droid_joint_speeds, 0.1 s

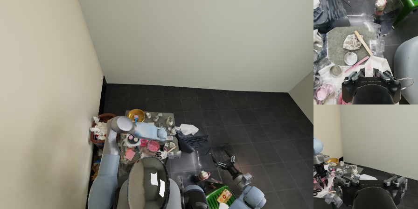R joints -93 70 102 117 28 -29 -74, 304 -454 302, 90 35 -25, 37 -93 4, 103. L joints -45 -92 104 -86 -90 39 15, 410 -95 27, -1 -12 -99, -100 3 0, 25. Camera -55 -10 1253, 62 -1 -78, 2 -100 3

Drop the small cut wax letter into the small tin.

[0.00, 0.00, 0.00, 0.00, 0.00, 0.00, 0.00, 0.00, 0.10, 0.00, 0.00, 0.05, 0.05, 0.00, -0.02, 0.77]
